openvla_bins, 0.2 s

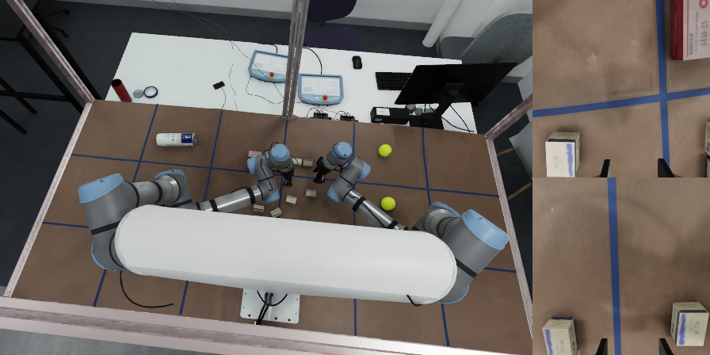R 259 -7 1667, -27 39 88, -10 90 -42, 56. L 129 12 1654, 23 40 89, 21 -91 36, 51. Camera 1573, 1 -43 -90

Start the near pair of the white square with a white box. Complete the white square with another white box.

129 145 120 128 128 128 162 124 147 120 124 132 131 150
